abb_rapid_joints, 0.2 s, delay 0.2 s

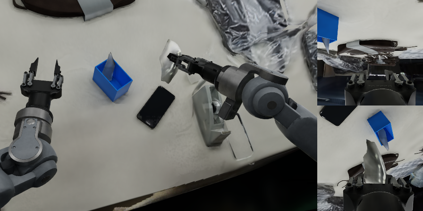R joints -19 36 -29 117 -72 21 -42, 566 -103 259, 71 42 -57, -22 90 39, 49. L joints 19 -23 64 -114 111 21 49, 568 236 189, 96 -10 -26, 10 100 -2, 46. Camera 154 201 865, 37 -34 -87, -14 -94 31
T_ROB_R: MoveAbsJ [-19.2,36.0,-28.7,116.8,-72.4,21.1,-41.7], vmax, fine, tool0;
T_ROB_R: g_MoveTo 49.4;
T_ROB_L: MoveAbsJ [18.8,-23.4,63.6,-113.5,111.5,20.5,48.9], vmax, fine, tool0;
T_ROB_L: g_MoveTo 45.7;

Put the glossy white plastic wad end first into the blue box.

T_ROB_R: MoveAbsJ [-19.4,42.6,-32.2,112.4,-84.1,21.4,-35.5], vmax, fine, tool0;
T_ROB_R: g_MoveTo 17.0;
T_ROB_L: g_MoveTo 46.0;
